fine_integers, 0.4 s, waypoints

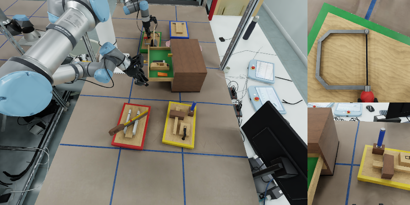R 344 -471 276, 62 4 -79, 7 -100 0, 37. L 295 340 65, 12 0 -99, 36 -93 4, 20. Camera 415 -1131 1006, -2 57 -82, 100 5 1
34425,-47149,27617,-29471,-992,-10173,3688,29455,33977,6485,30604,5746,1885,1996

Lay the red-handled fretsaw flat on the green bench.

34424,-47126,27624,-29472,-994,-10163,3640,29451,33970,6344,30595,5766,1909,439
